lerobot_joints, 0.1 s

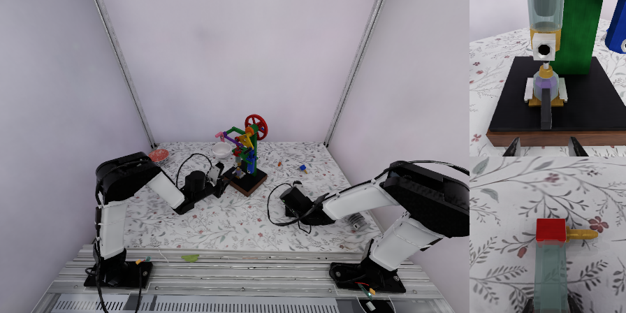R joints 52 93 29 2 35 46, 270 -238 18, 71 -8 -70, -11 -99 0, 24. L joints -42 119 42 59 -1 0, 367 66 77, 72 -64 -27, -67 -74 0, 37. Camera -176 4 666, 77 2 -64, 1 -100 -2
{"right_j1.pos": 51.9, "right_j2.pos": 92.7, "right_j3.pos": 29.3, "right_j4.pos": 2.2, "right_j5.pos": 35.3, "right_j6.pos": 45.8, "right_grip.pos": 25, "left_j1.pos": -42.1, "left_j2.pos": 118.5, "left_j3.pos": 42.0, "left_j4.pos": 59.4, "left_j5.pos": -0.7, "left_j6.pos": -0.1, "left_grip.pos": 39}

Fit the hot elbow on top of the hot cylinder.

{"right_j1.pos": 51.8, "right_j2.pos": 90.8, "right_j3.pos": 29.9, "right_j4.pos": -0.2, "right_j5.pos": 35.2, "right_j6.pos": 45.7, "right_grip.pos": 0, "left_j1.pos": -42.8, "left_j2.pos": 117.8, "left_j3.pos": 40.4, "left_j4.pos": 61.9, "left_j5.pos": -1.0, "left_j6.pos": 3.2, "left_grip.pos": 40}
